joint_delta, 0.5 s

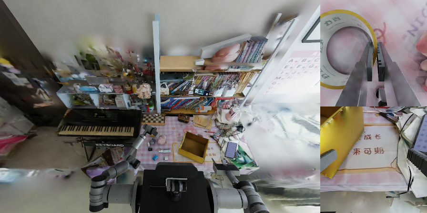R joints 65 -68 -68 -138 28 65 2, 314 -412 129, 78 -3 -62, -1 -100 3, 92. L joints -128 -106 117 -61 -7 78 4, 606 139 34, 33 -24 -91, -58 -81 0, 5. Camera -112 44 1203, 70 4 -72, 4 -100 -2

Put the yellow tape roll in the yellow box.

L491500498480496527499495
